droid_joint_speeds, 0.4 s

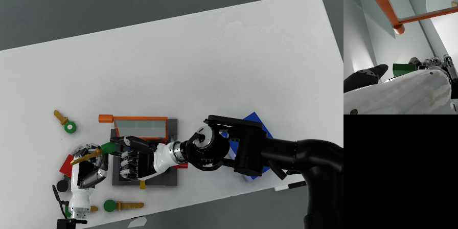R joints 66 -14 10 82 77 -31 -14, 393 113 227, 58 81 2, -30 24 -92, 50, tips -18 110 203, -17 182 218, -32 110 174, -53 115 167, -72 125 156. L joints -7 24 -35 -82 26 11 -40, 386 136 219, 39 -73 57, 92 28 -26, 10, tips 30 118 189, 33 166 199, 39 126 148, 60 131 142, 81 134 135. Camera 170 16 1276, 25 -6 -97, -24 -97 0

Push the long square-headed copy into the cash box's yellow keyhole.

[0.00, 0.00, -0.01, 0.00, -0.01, 0.01, -0.01, 1.00, -0.001, 0.007, -0.003, -0.004, -0.020, 0.003, 0.000, 0.000, 0.000, 0.000, 0.000, 0.000, 0.000, 0.000, 0.000, 0.00, 0.00, 0.00, 0.00, 0.00, 0.00, 0.00, 1.00, 0.000, 0.000, 0.000, 0.000, 0.000, 0.000, 0.000, 0.000, 0.000, 0.000, 0.000, 0.000, 0.000, 0.000, 0.000]
